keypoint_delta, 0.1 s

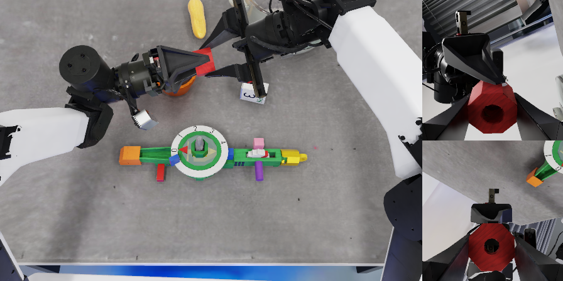R 1 459 390, -82 58 5, 23 41 -88, 40. L -7 459 389, 97 -14 19, 4 90 44, 40. Camera 706, 1 89 46, 100 -2 0

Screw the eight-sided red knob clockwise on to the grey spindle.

R500500500509517465491484535 L500500500498464483502536517
